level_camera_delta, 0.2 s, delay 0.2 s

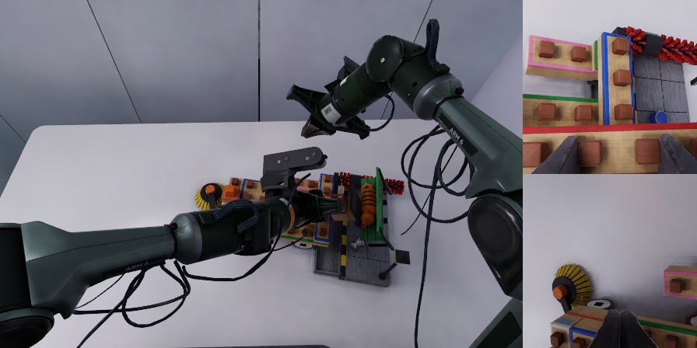R 91 484 424, -42 88 22, 87 46 -18, 0. L 89 549 299, 48 70 53, 87 -47 -16, 45. Camera 704, 0 83 55, 100 0 0

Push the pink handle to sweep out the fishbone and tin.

R493555481486494493500 L502493501500499498455
